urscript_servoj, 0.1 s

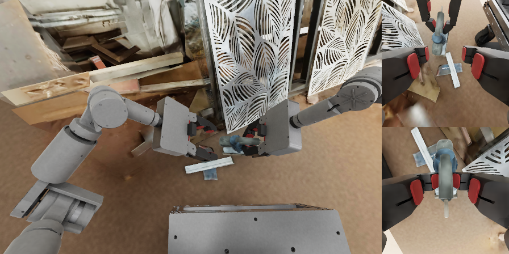R joints 0 92 129 54 -44 43 -41, 445 -87 210, 2 19 -98, 97 -23 -2, 19. L joints -126 -70 132 -92 -73 79 49, 430 91 285, -7 -68 -73, -100 9 1, 106. Camera 261 199 941, 35 -2 -94, -2 -100 2
servoj([-0.0052, 1.6017, 2.2598, 0.9475, -0.7664, 0.7458, -0.7205]) # right
rq_move(208) # right
servoj([-2.2019, -1.2146, 2.2984, -1.6056, -1.2765, 1.3844, 0.8504]) # left
rq_move(0) # left

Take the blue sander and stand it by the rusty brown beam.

servoj([-0.0399, 1.7127, 2.3629, 0.8756, -0.8681, 0.8186, -0.7035]) # right
rq_move(231) # right
rq_move(1) # left
